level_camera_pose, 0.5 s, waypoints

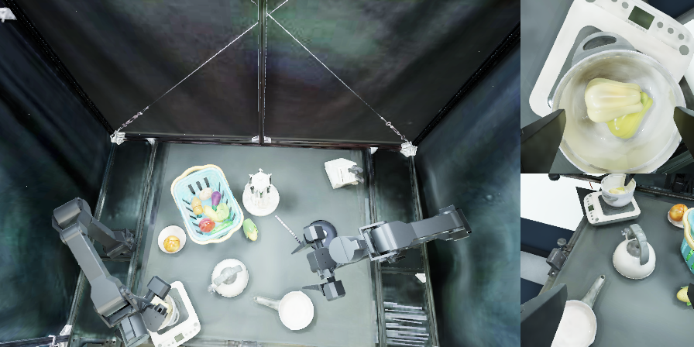R 108 910 102, -74 64 -21, -27 0 96, 86. L -323 1096 -4, 18 98 -11, -52 0 -85, 79. Camera 1218, 0 92 38, 100 0 0
R527728275426564479473500596086 L419774249518598489448500415079

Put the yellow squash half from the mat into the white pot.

L418762251518598489448500415086
